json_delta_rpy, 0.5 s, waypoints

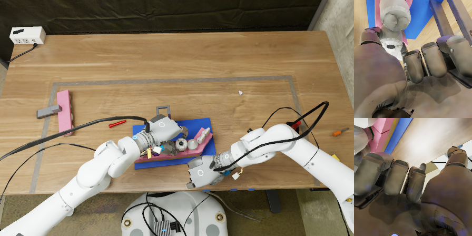R 318 -96 54, 22 -5 -97, -4 -100 4, 51, tips -69 -134 229, -65 -196 230, -31 -146 129, -10 -149 126, 9 -156 117. L 436 -27 110, -1 -23 -97, 88 -46 10, 38, tips -53 141 219, -53 192 221, -20 149 122, 1 151 118, 20 157 110. Camera 107 0 1036, 42 -2 -91, -6 -100 0

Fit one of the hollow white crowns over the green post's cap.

{"right": {"position": {"x": -0.2, "y": 0.1, "z": -0.2}, "rotation": {"roll": 0.1, "pitch": 0.1, "yaw": 0.0}, "grip": 0.56, "thumb": {"thumb_x": 0.0, "thumb_y": -0.1, "thumb_z": 0.0}, "index": {"index_x": 0.1, "index_y": 0.3, "index_z": 0.0}, "ring": {"ring_x": -0.1, "ring_y": -0.1, "ring_z": -0.1}}, "left": {"position": {"x": 2.3, "y": 0.4, "z": -1.1}, "rotation": {"roll": -0.1, "pitch": 1.8, "yaw": -0.2}, "grip": 0.00, "thumb": {"thumb_x": -0.1, "thumb_y": -0.2, "thumb_z": 0.0}, "index": {"index_x": 0.3, "index_y": -0.8, "index_z": -0.1}}}
